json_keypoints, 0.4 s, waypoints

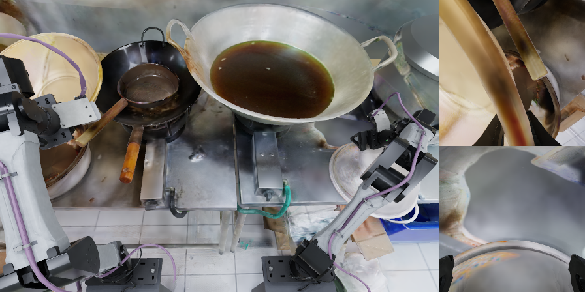R 443 -576 98, 63 19 -75, 29 -96 0, 90. L 274 355 377, 59 16 -79, -70 -38 -60, 16. Camera -117 4 856, 56 -3 -83, -2 -100 3
{"right": {"points": [367.1, -599.4, 187.8, 427.3, -524.0, 97.9, 458.9, -629.0, 97.9]}, "left": {"points": [203.1, 335.5, 471.7, 261.7, 348.1, 366.2, 286.6, 361.6, 387.7]}}

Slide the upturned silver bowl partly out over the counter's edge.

{"right": {"points": [345.2, -607.4, 189.2, 400.7, -533.2, 95.2, 430.7, -638.6, 93.7]}, "left": {"points": [183.0, 289.9, 478.5, 252.7, 293.7, 380.4, 267.7, 296.9, 393.2]}}
